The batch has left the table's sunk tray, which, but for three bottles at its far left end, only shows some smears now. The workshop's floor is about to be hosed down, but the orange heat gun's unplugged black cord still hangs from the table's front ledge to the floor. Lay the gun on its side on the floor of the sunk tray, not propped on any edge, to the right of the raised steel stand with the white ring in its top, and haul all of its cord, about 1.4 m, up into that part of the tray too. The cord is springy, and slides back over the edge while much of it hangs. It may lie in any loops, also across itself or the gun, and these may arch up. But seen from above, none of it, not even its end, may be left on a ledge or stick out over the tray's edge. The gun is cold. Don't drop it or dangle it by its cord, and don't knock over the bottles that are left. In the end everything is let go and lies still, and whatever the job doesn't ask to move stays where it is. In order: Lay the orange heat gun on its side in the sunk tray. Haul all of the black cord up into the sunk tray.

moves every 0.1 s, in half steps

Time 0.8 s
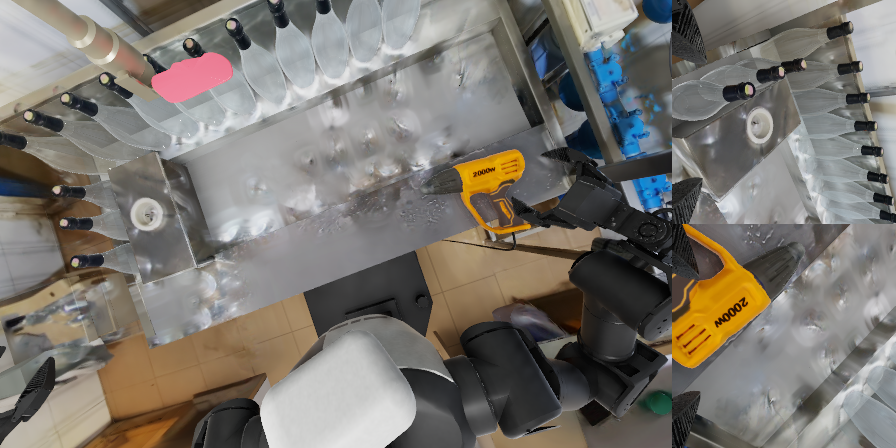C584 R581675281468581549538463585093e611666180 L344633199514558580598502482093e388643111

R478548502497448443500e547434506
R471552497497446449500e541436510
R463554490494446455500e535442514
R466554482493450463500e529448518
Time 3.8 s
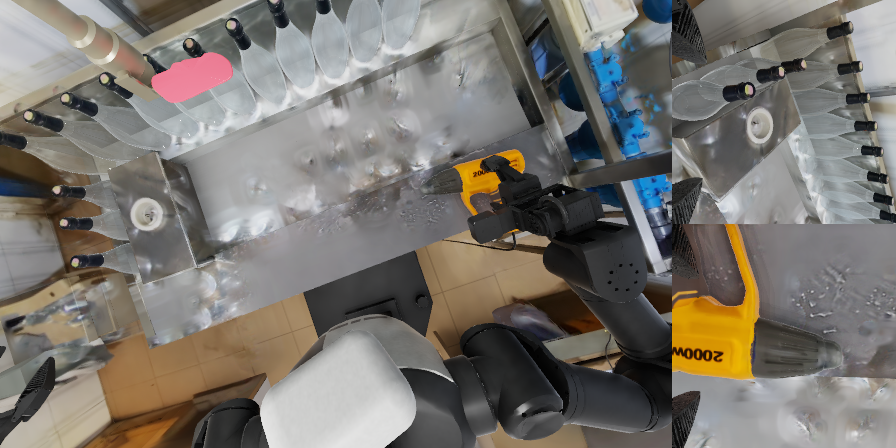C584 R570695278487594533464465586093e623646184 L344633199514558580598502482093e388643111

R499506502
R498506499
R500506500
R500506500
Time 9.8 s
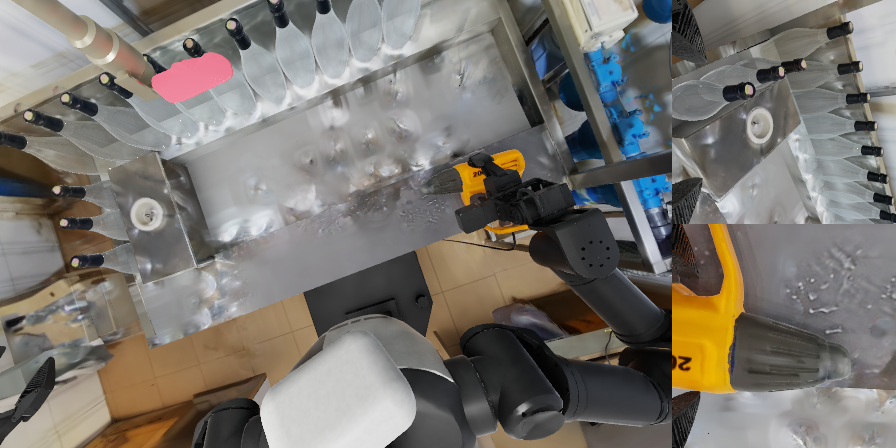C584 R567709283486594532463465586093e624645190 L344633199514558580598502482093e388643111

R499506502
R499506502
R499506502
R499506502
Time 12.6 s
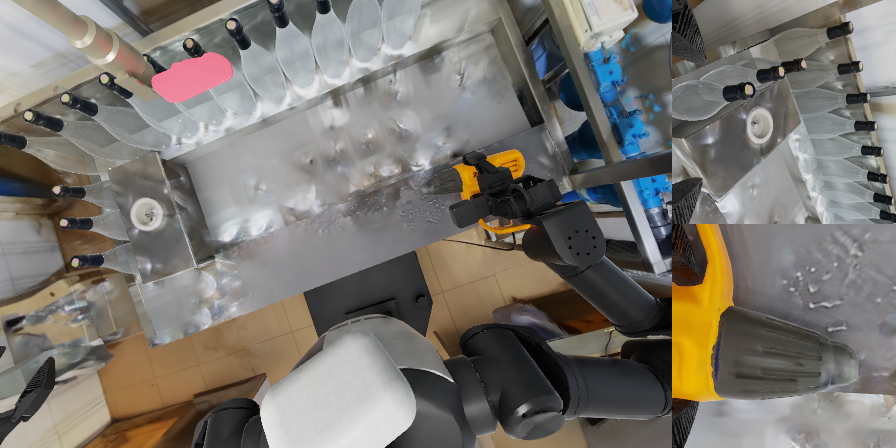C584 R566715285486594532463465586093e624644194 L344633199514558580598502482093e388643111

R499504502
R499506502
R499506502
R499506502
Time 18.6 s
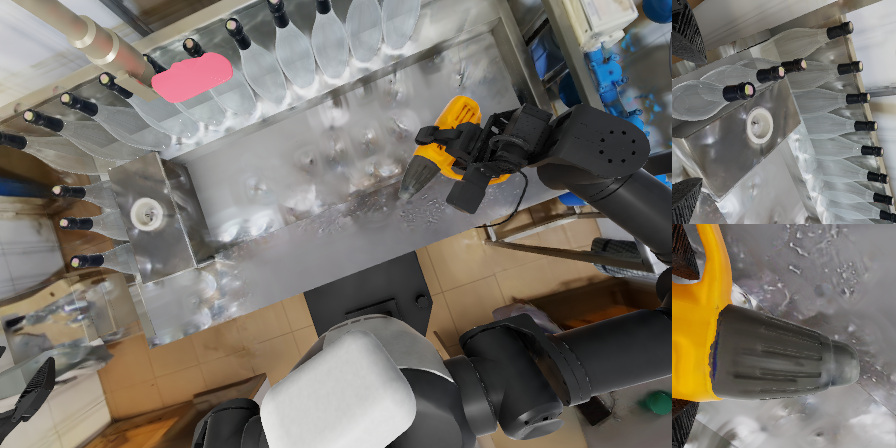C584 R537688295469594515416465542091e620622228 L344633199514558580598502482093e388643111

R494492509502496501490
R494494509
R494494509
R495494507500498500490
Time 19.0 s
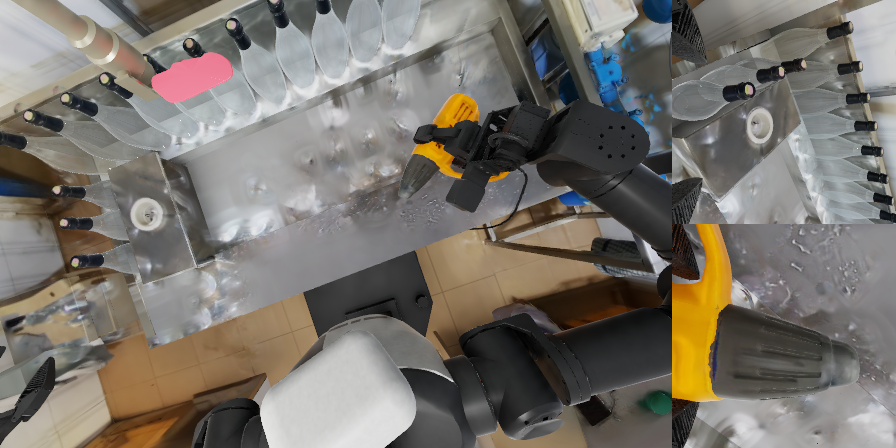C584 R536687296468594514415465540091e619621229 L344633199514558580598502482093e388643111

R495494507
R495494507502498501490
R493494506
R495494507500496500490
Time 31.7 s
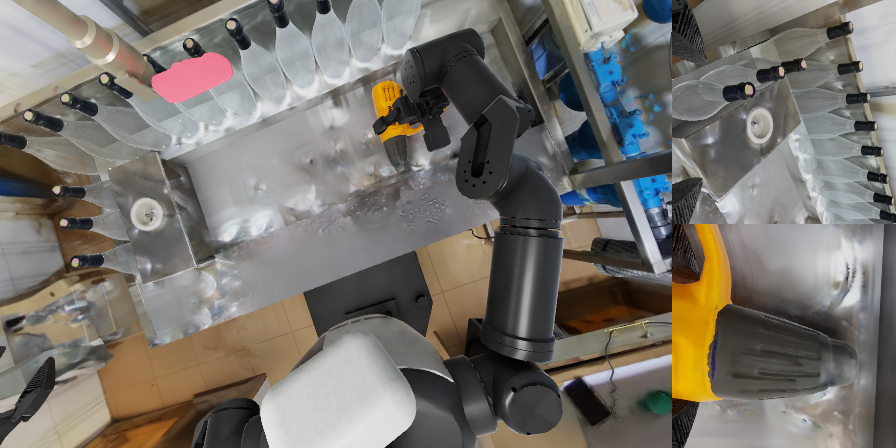C584 R518732322473596492410472468091e552625270 L344633199514558580598502482093e388643111

R500506500
R500506500
R502506501
hold
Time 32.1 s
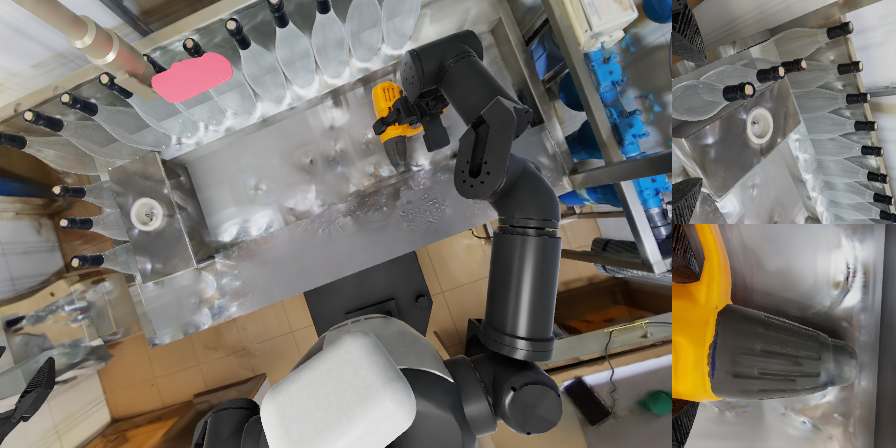C584 R518733322473596492410472468091e552626270 L344633199514558580598502482093e388643111

R502504501
R500504500
R500506500
R500500500
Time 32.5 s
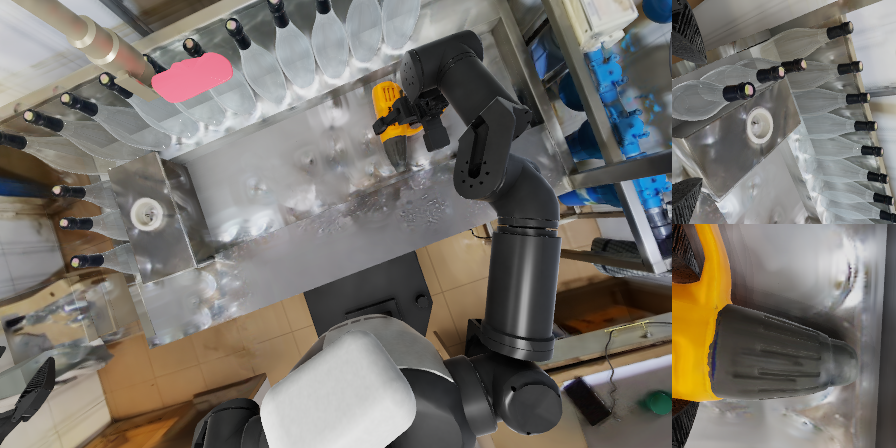C584 R518733322473596492410471468091e552626270 L344633199514558580598502482093e388643111

hold
hold
hold
R501500498500500500514
hold
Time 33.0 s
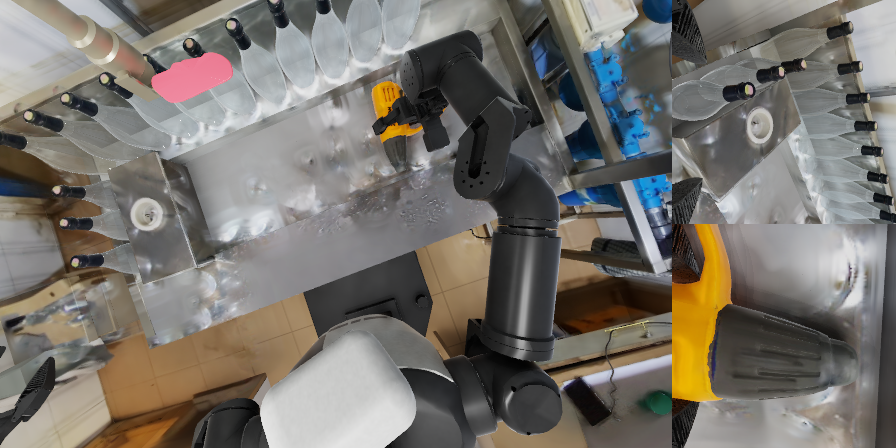C584 R518733322473596492410472468091e552625270 L344633199514558580598502482093e388643111

R514456503
R526414504
R545396496501498498492
R556406479501494496492
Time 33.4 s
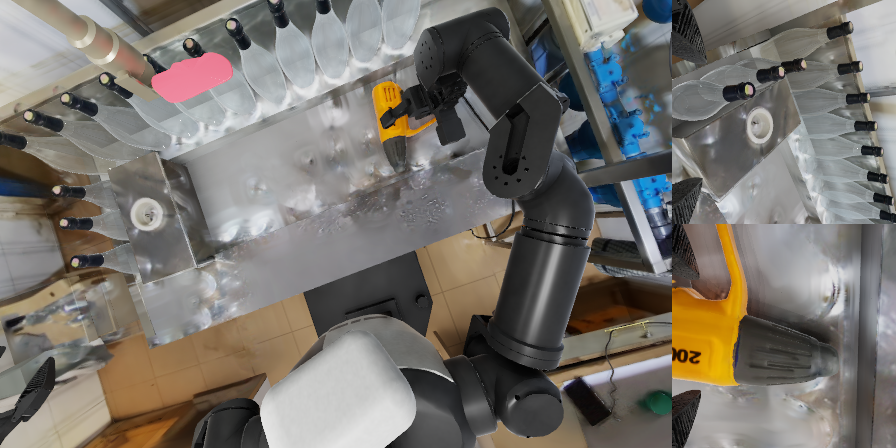C584 R524718322474596492410472467089e560614269 L344633199514558580598502482093e388643111

R568420460502490494482
R573426452502490494485
R573428445500490494478
R573428447502488494485
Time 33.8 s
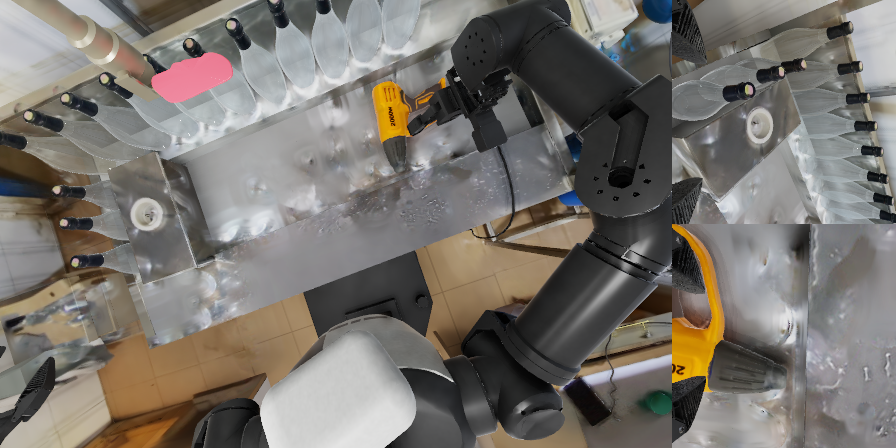C584 R538703312479597491411477460068e577600262 L344633199514558580598502482093e388643111

R572430449502488494479
R573430447502490494485
R572430449502490494478
R572430449502490494485
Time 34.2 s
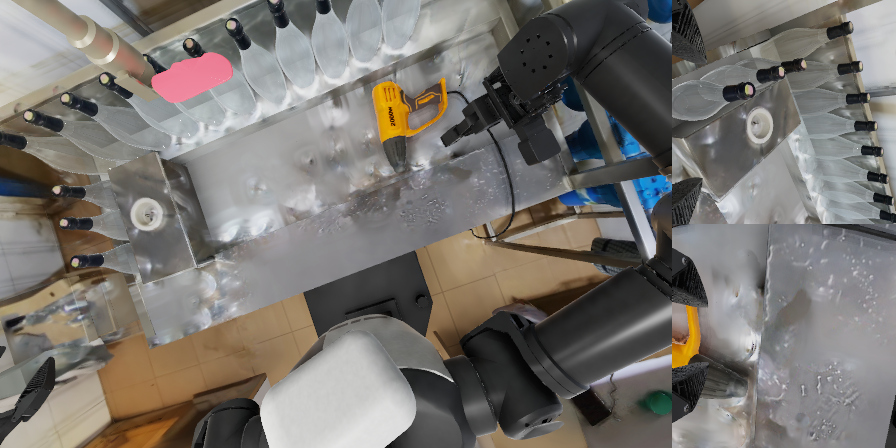C584 R554689302484598490414481453045e591593253 L344633199514558580598502482093e388643111

R542458471503494499490e532472463
R512486492e507480483
R507502494
R503504497
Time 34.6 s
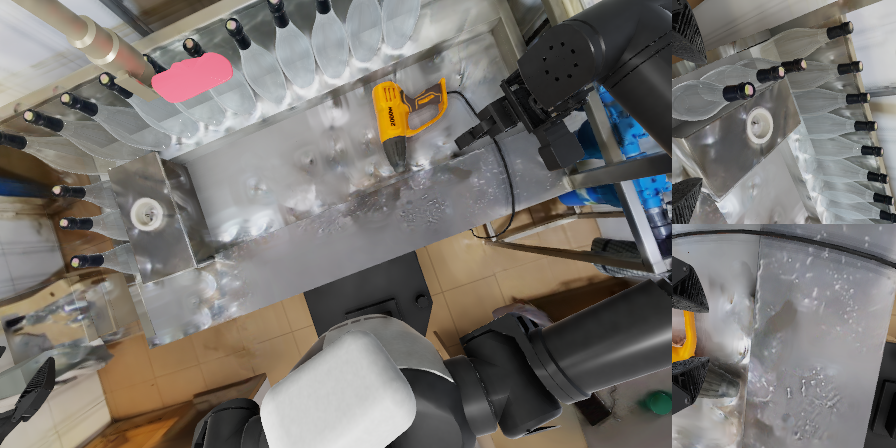C584 R557685300483598491414481452039e595590249 L344633199514558580598502482093e388643111

R501504498
R501504498
R501504496
R501504498
hold
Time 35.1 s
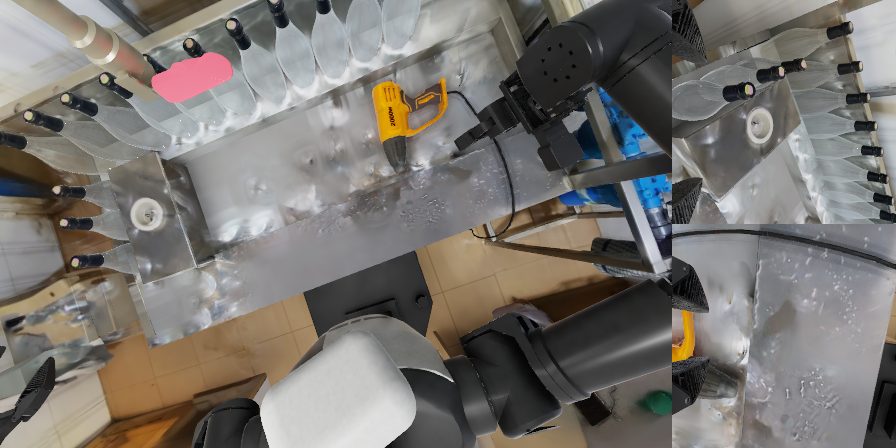C584 R557685299484598491414482452039e594590249 L344633199514558580598502482093e388643111

hold
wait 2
R505502498501500498500e498496499
R522508494500500494500e503490493
R545514485503500488500e509484484
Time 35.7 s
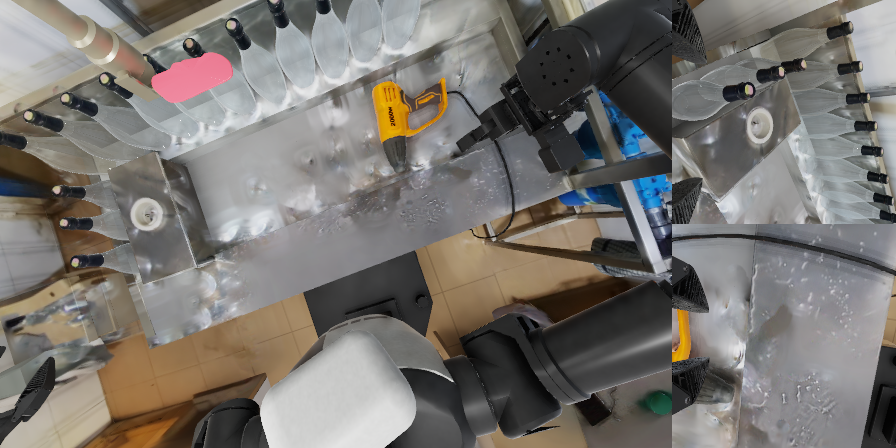C584 R560687299487599492414484452039e595589248 L344633199514558580598502482093e388643111

R565520478505502483500e515478474
R581524465504506480500e520474465
R589528454502508479500e523474458
R592530442501510481500e526474452
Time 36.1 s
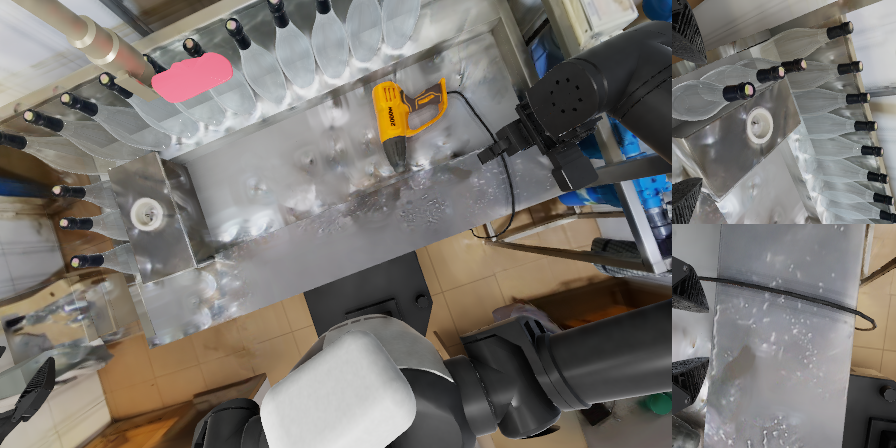C584 R575692292500600495411498455039e599584241 L344633199514558580598502482093e388643111

R588530432500512485500e528474446
R582530425499514487500e529478445
R568528426499514491500e527484448
R552526430499512493500e525488454
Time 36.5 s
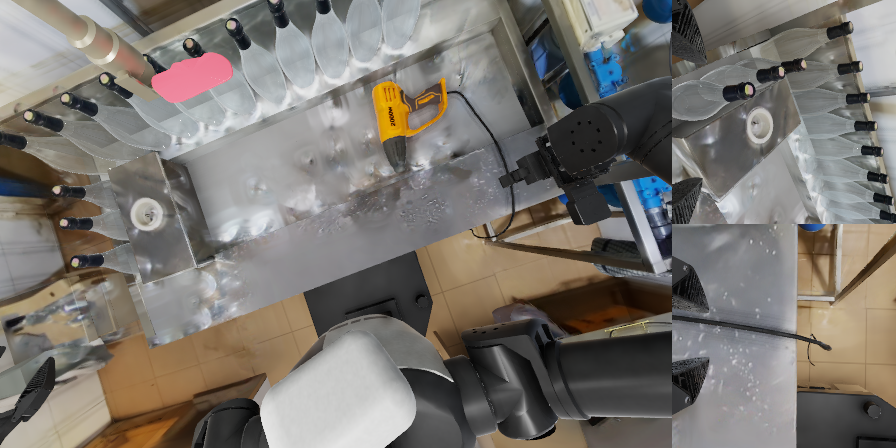C584 R590698278508600495407505463039e604581232 L344633199514558580598502482093e388643111

R536520443498510495500e519492464
R519512464498506499500e511496478
R508504486e504496489
R503500497
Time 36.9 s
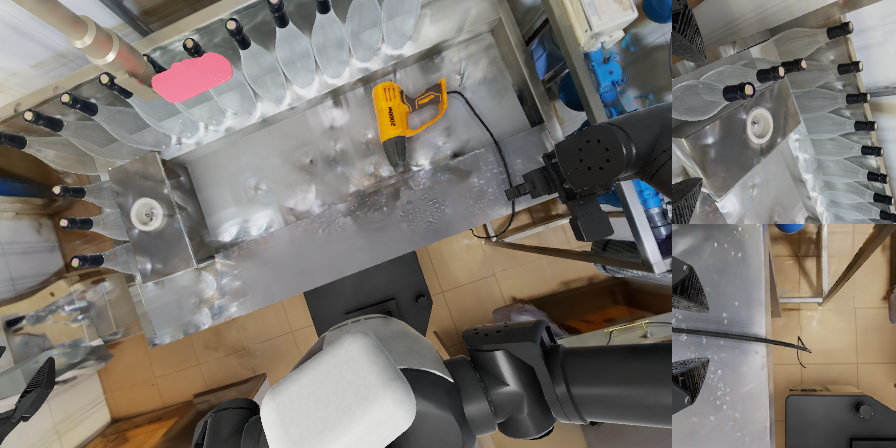C584 R594701272508599493406506467039e606580228 L344633199514558580598502482093e388643111

hold
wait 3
R500528500500504500500e504514510
R506584496500512500500e516546526
R510602485498514499500e520558530
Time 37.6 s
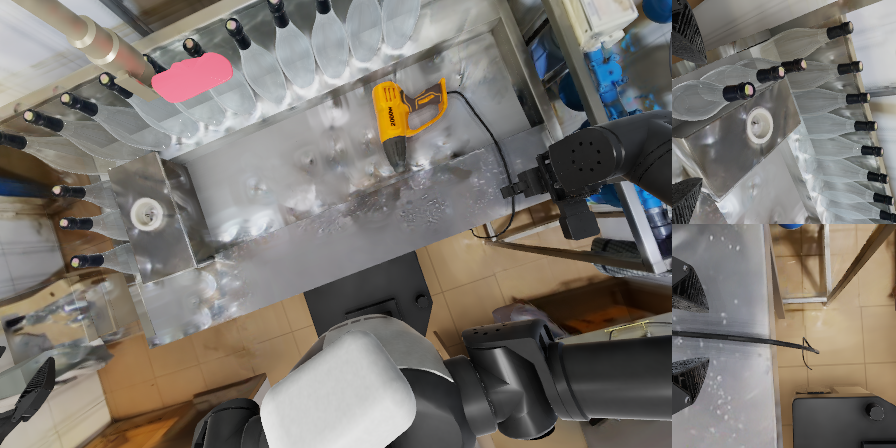C584 R595710273509599495404507471039e607584230 L344633199514558580598502482093e388643111

R508562480496508500500e513536516
R500516494
hold
hold
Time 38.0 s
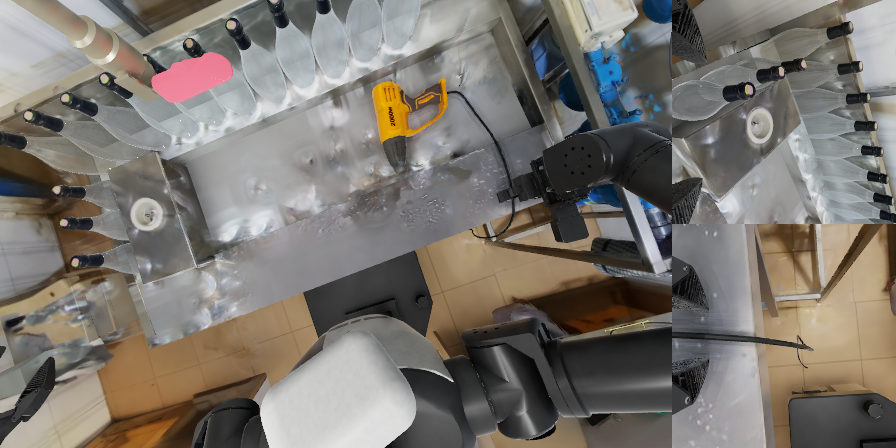C584 R595715272508599493404506473039e608588232 L344633199514558580598502482093e388643111

hold
hold
R500502500500502500462
R500500500500502500462
R500500500500500500471
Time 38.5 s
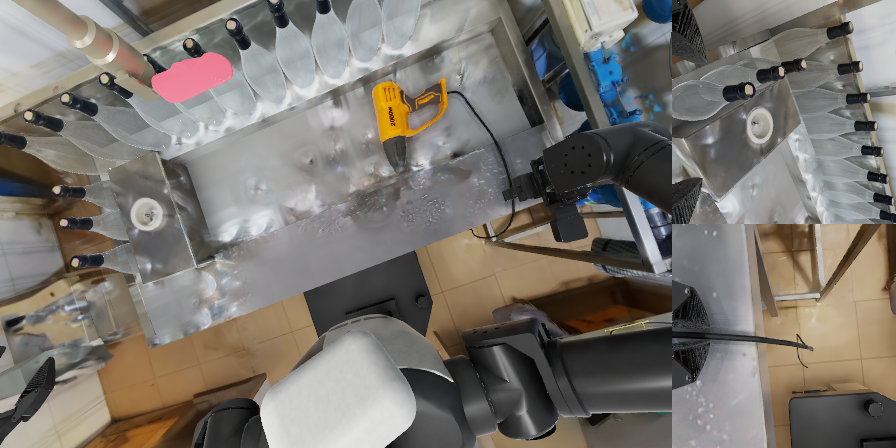C584 R595715272508599493404506474007e608588232 L344633199514558580598502482093e388643111

R500500500500500500491
hold
hold
hold
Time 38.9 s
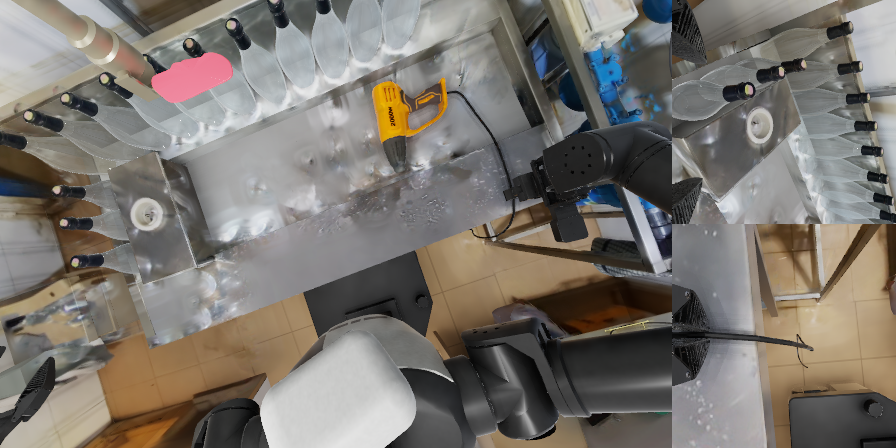C584 R595715272508599493404506474005e608587232 L344633199514558580598502482093e388643111

R500478500
R500456500
R502466501
R502488501
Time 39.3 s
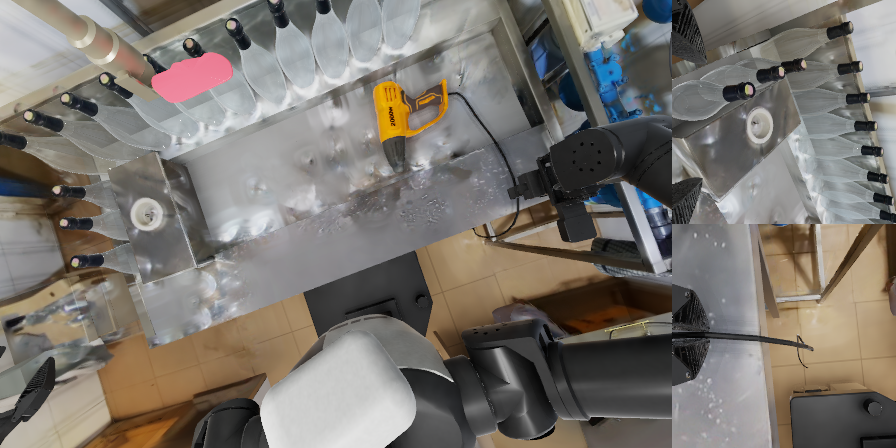C584 R595709272508599493404506474005e607584230 L344633199514558580598502482093e388643111

R500500496
hold
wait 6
R496498505e499500502
R485496522504504501496e495500507
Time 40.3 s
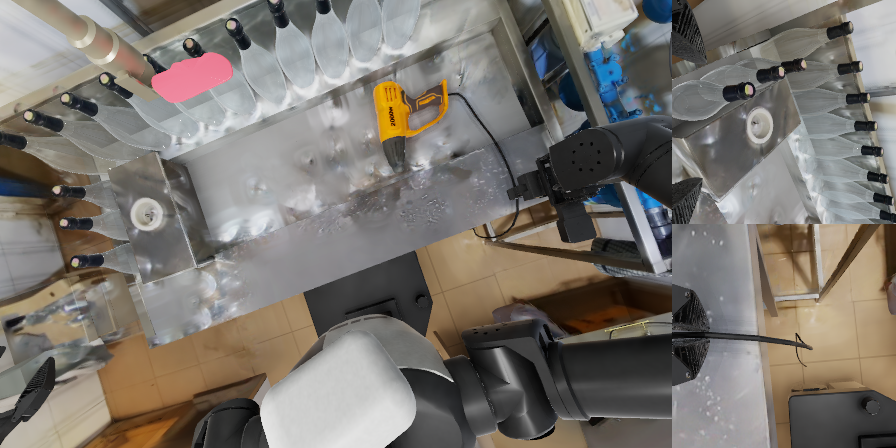C584 R594709272508599493404506474005e607584231 L344633199514558580598502482093e388643111

R466496547509508504496e492502514
R448492570514512508496e488502519
R433486587517514511496e486504525
R417480607521518513496e482508529
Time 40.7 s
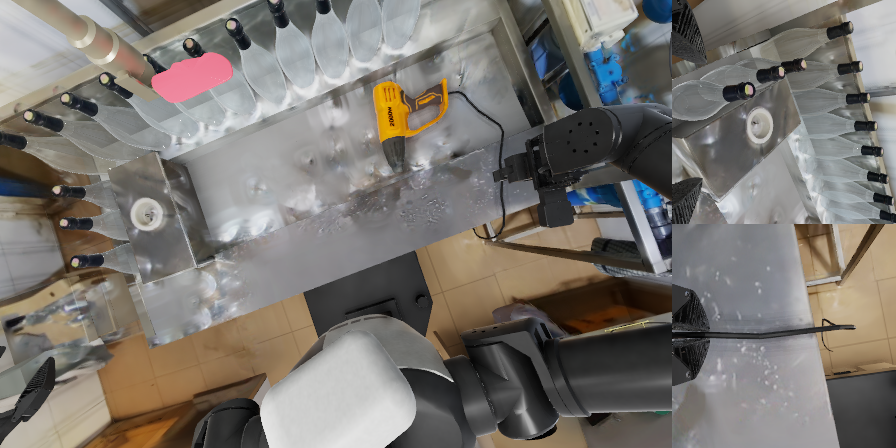C584 R583707286501600502401502484005e605585235 L344633199514558580598502482093e388643111

R403476619524524516496e480510535
R393470623522528520496e478514539
R388464623519532523496e475520542
R382458623516536526496e474524543
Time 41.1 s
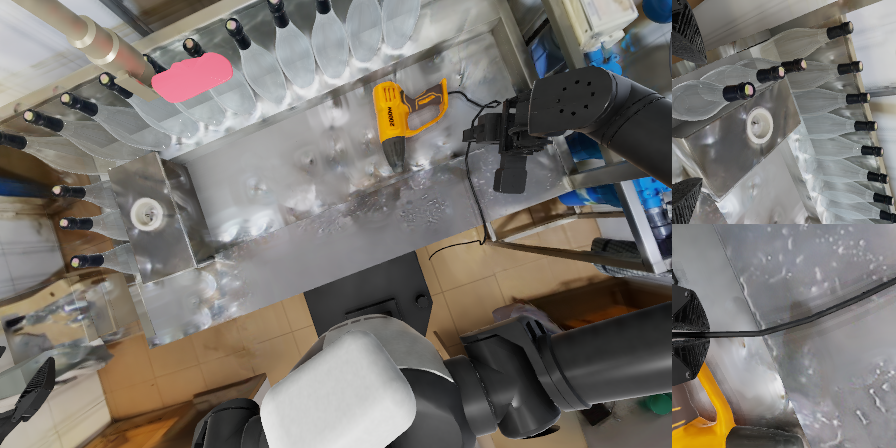C584 R561701310489598517401488506005e600588242 L344633199514558580598502482093e388643111

R381454614511538526496e474526543
R384452607508542529496e475530542
R389452594503544531496e476532540
R399456580494546532496e476536538
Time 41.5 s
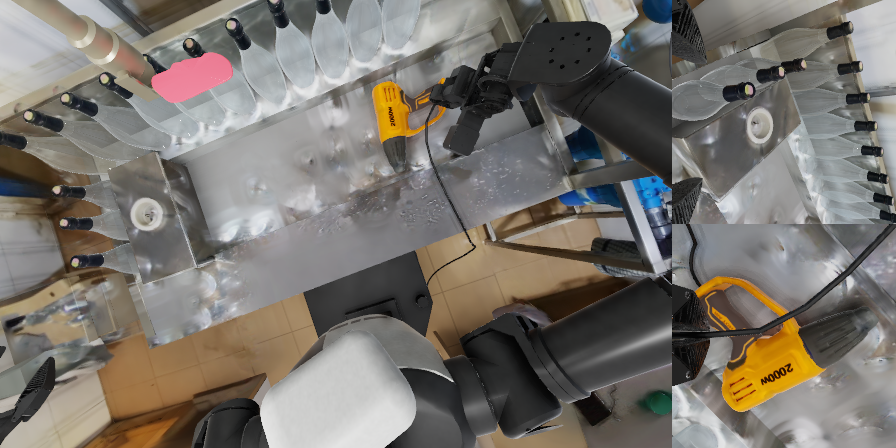C584 R538691330476594525412468536005e595594250 L344633199514558580598502482093e388643111

R406458568489544534496e477538536
R415460557484544535496e479538530
R427466542478542534496e481538527
R434470530476538533496e484538524
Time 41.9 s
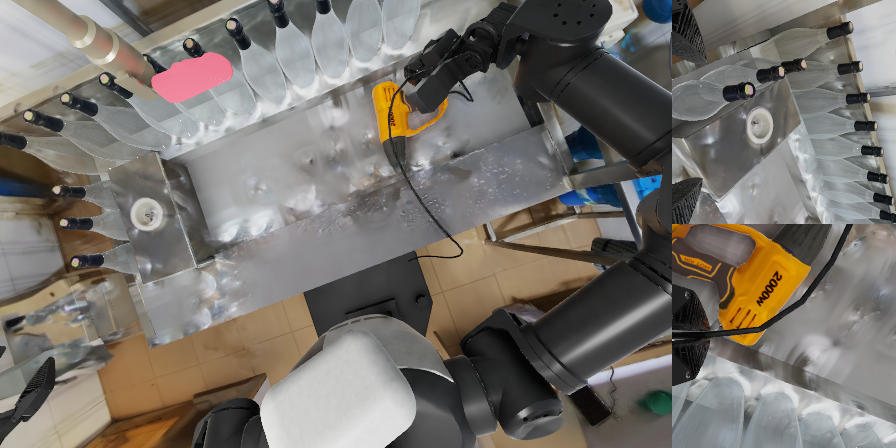C584 R522683340461589522438457565005e591601256 L344633199514558580598502482093e388643111

R446474522475534531496e486536518
R452476513473528530496e489532517
R463480511476524527496e490528513
R471484508481520520496e494524510
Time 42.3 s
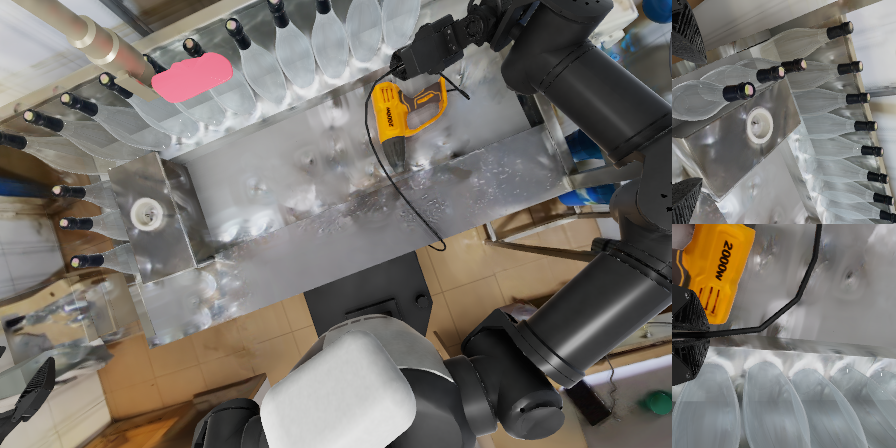C584 R513679342448584515460461583005e589607259 L344633199514558580598502482093e388643111

R479488504485514516496e495518507
R486488503491508512496e497512503
R499494504496504505496e499506502
R499496502
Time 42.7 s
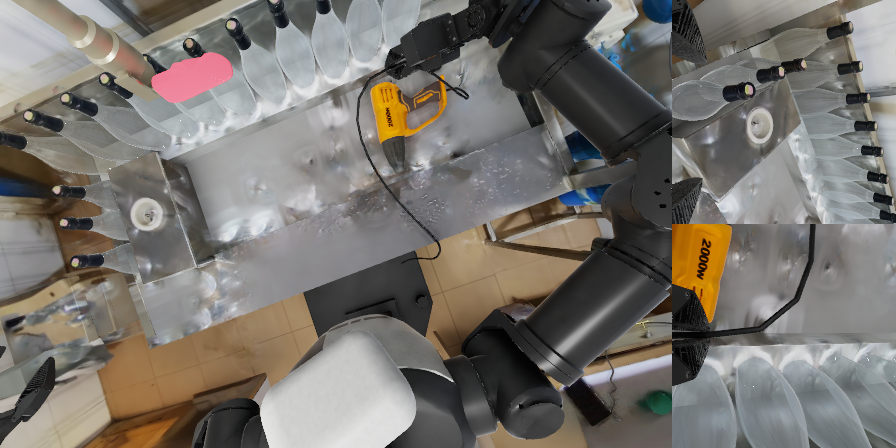C584 R511678342444582513466464587005e589609260 L344633199514558580598502482093e388643111

R500496504
R500496504
R500496504
hold
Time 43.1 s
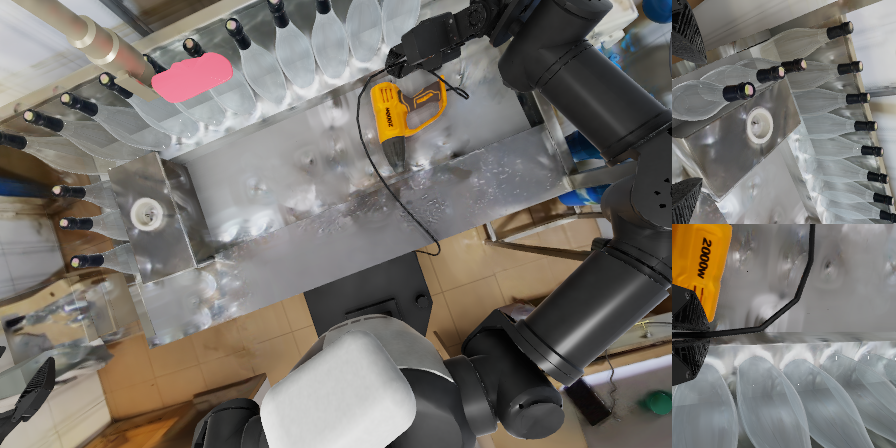C584 R511678342444582513467463587005e589609260 L344633199514558580598502482093e388643111

hold
hold
hold
hold
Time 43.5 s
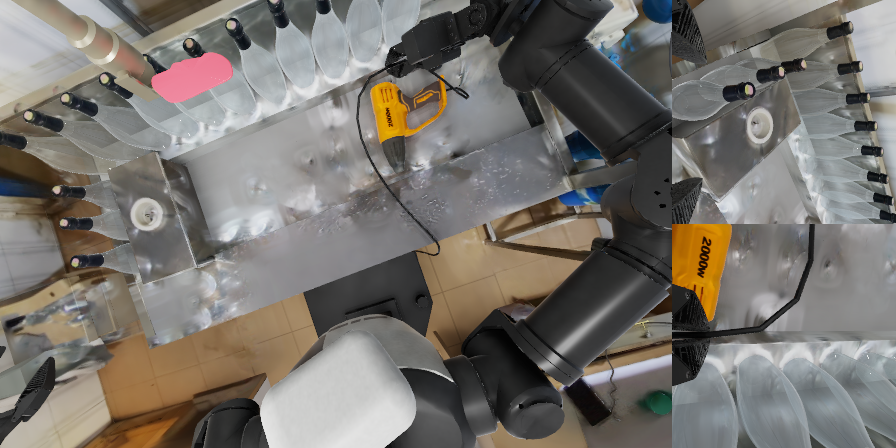C584 R511678342444582513467463587005e589609260 L344633199514558580598502482093e388643111

hold
hold
hold
hold
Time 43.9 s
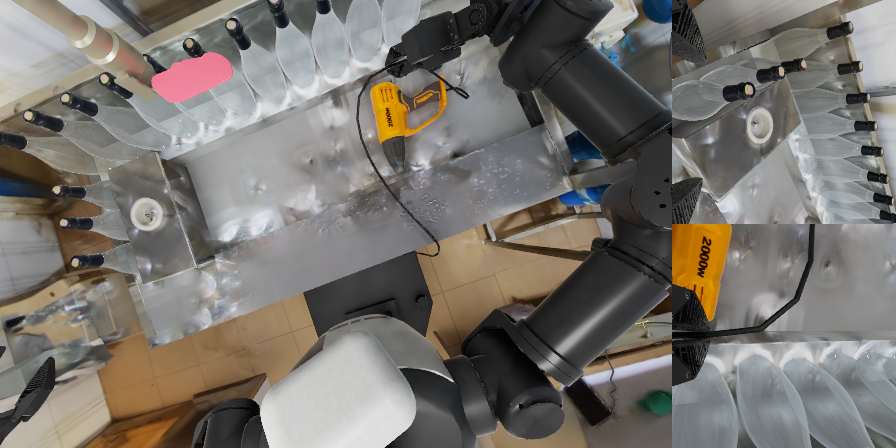C584 R511678342444582513467463587005e589609260 L344633199514558580598502482093e388643111

hold
hold
hold
hold
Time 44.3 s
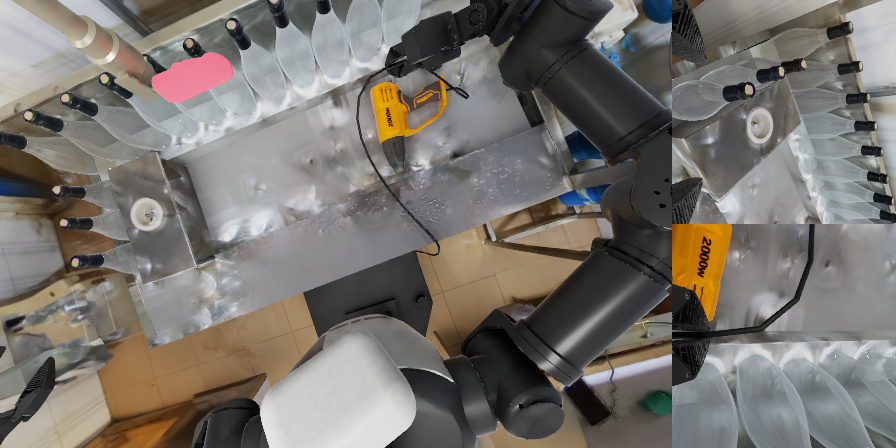C584 R511678342444582513467463587005e589609260 L344633199514558580598502482093e388643111

hold
hold
hold
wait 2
L500500504499500502500e497496501
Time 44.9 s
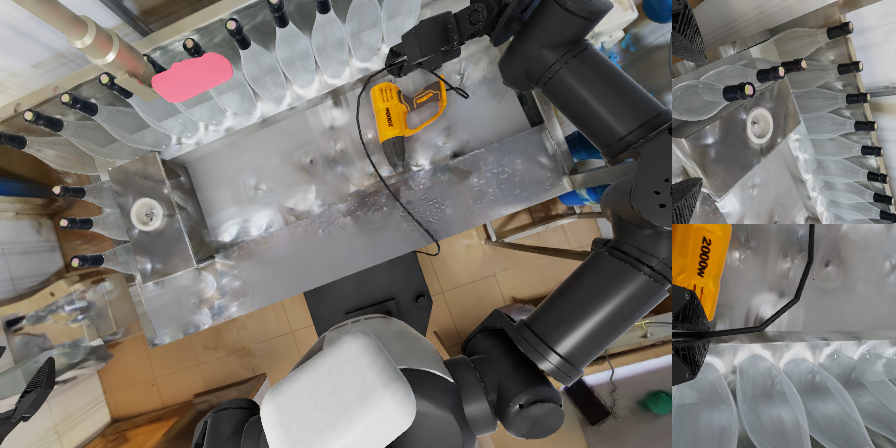C584 R511678342444582513467463587005e589609260 L344633199514558580598502482093e388643111

L498498516495504507500e491488507
L499498534488508513500e479474515
L499498556483512521500e469460524
L505502575479516526500e463450535
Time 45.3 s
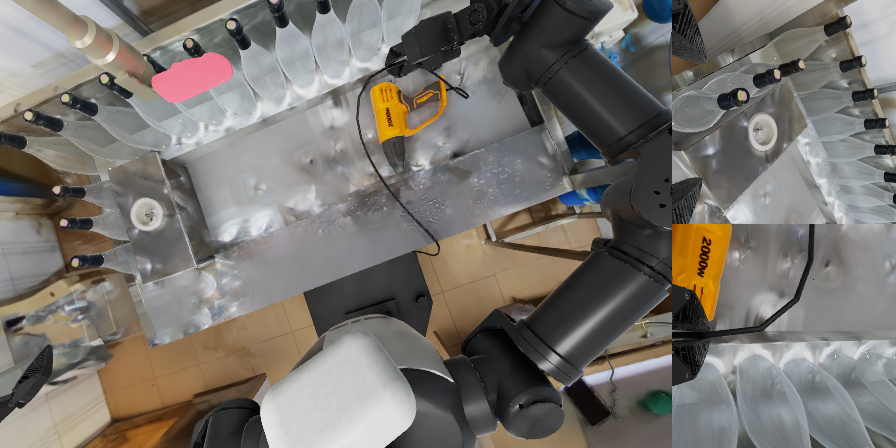C584 R511678342444582513467463587005e589609260 L343633207511566575597511476093e384637115

L512504595475522531500e455442549
L522510612473528536500e453436563
L536520631473536541500e452436578
L554534644473542541500e456438594
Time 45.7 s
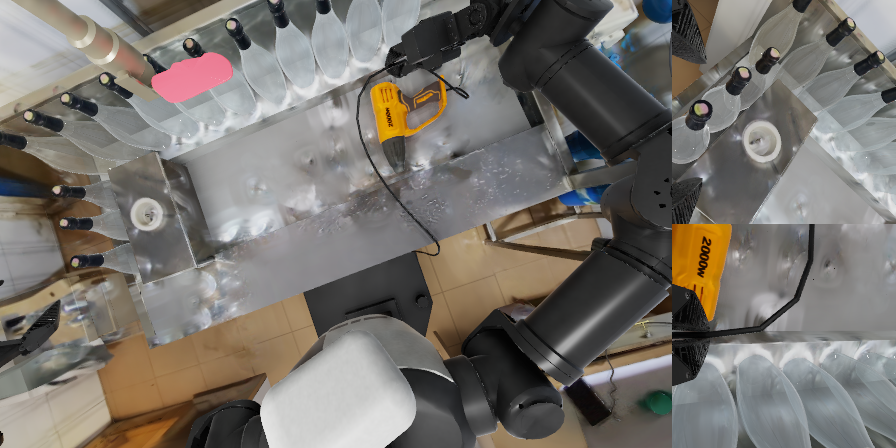C584 R511678342444582513467463587005e589609260 L348635230505580560584529454093e375626128

L576548655473546541500e460442611
L603564662475552542500e467452625
L633582663478558539500e477464637
L662600655480564533500e489480646
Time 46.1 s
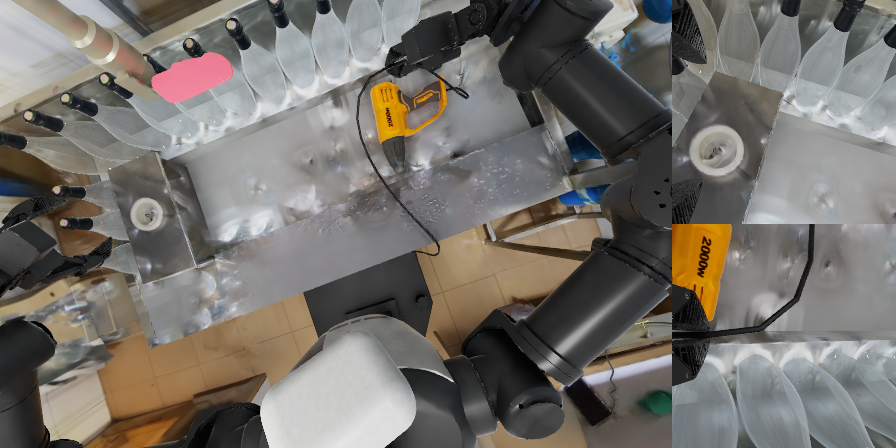C584 R511678342444582513467463587005e589609260 L368647262500588547551540424093e369617153

L694616640484570528500e503498654
L724628619489572523500e518514654
L750636591489574517500e532528653
L772638559492576510500e547542648
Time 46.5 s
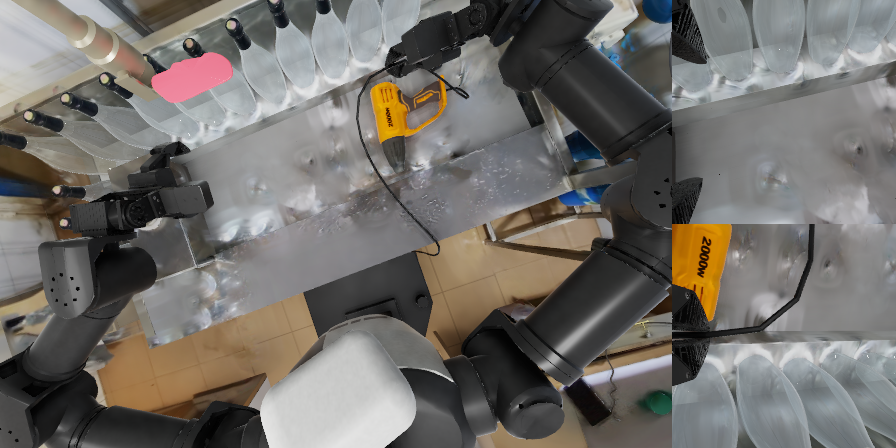C584 R511678342444582513467463587005e589609260 L413671285507591540502540408093e373620183

L784632523495574502500e559556633
L788622486495572496500e568564620
L788604453497570490500e579570605
L775584427500564485500e581570588
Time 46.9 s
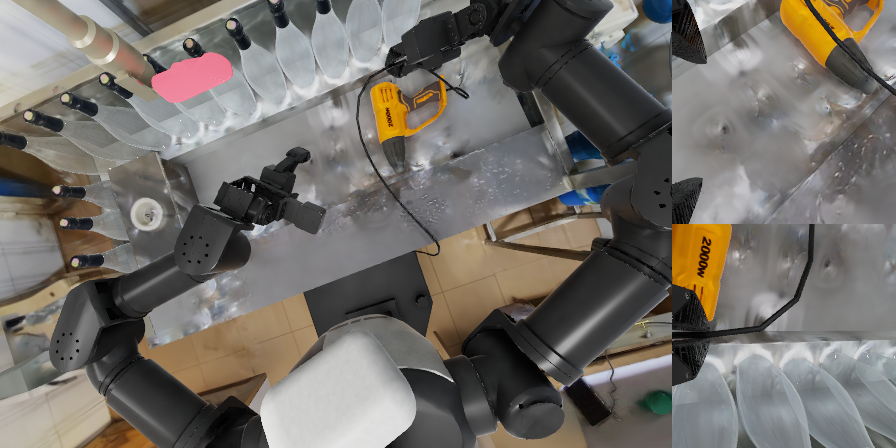C584 R511678342444582513467463587005e589609260 L469693283528591531459540418093e387632206

L757564407499560480500e583568572
L731542396499554480500e582564559
L701524395501546481500e579558544
L670510398501538481500e571550533
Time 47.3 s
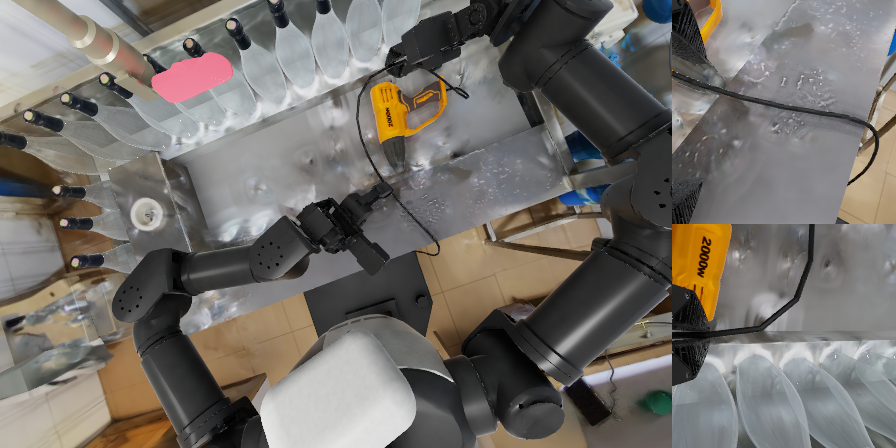C584 R511678342444582513467463587005e589609260 L513700264548586519440548437093e402643217

L633502409498530482500e558540523
L595498430499522487500e542528514
L555498459500514494500e525516508
L523498481501506498500e512508503
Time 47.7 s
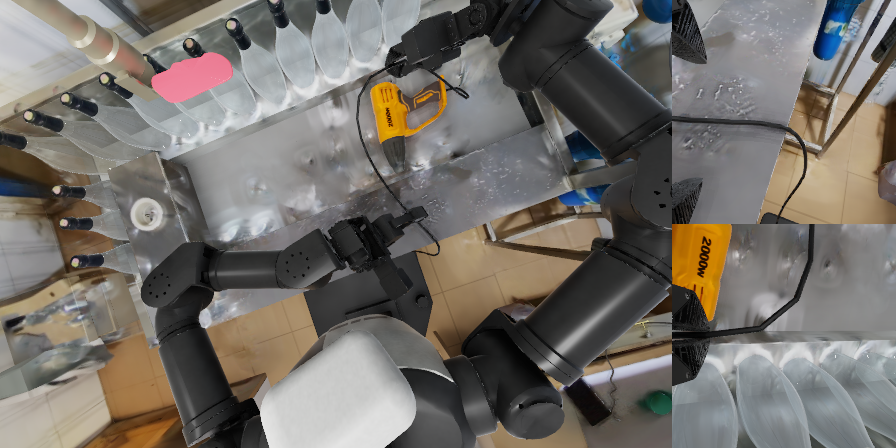C584 R511678342444582513467463587005e589609260 L529700252557582512435553445093e410648220

L507500494
hold
hold
hold
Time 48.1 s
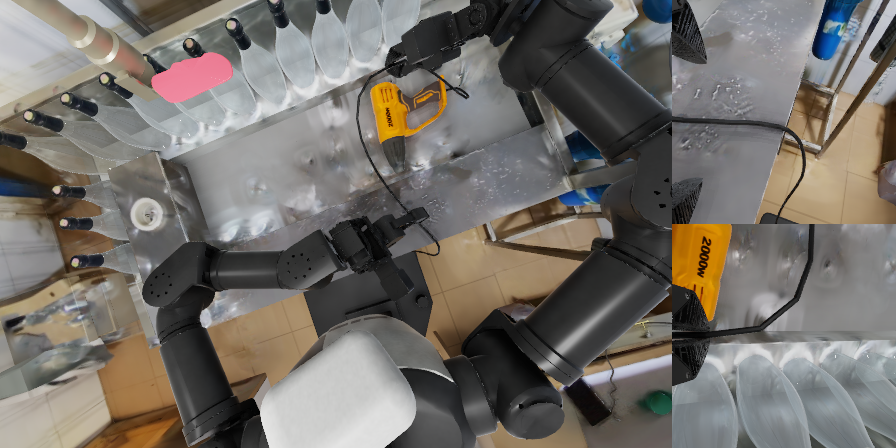C584 R511678342444582513467463587005e589609260 L530700252557582512435553445093e410649220

L507510499498500499460
L513520501499500497460
L516528502500500500460
L514530501500500500460
